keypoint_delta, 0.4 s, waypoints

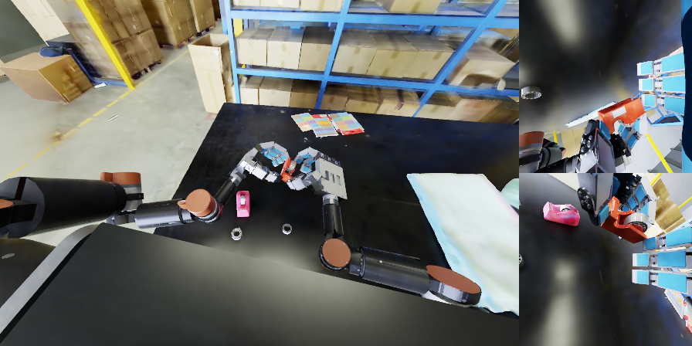R 130 505 384, -50 82 27, -61 -11 -79, 67, tips -98 -51 144, -129 -154 145, -84 -144 139, -56 -159 135. L 69 503 407, 81 53 -26, 16 23 96, 82, tips -101 52 142, -124 155 144, -92 164 142, -61 174 139. Base. Head 12 52. Camera 650, -1 78 62, 100 1 0

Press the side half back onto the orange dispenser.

R500500500496499496502500503t500500500i500500500m500501500 L490496499504504518497494480t499496501i495508499m490517499r490517501 B500500499 E499500
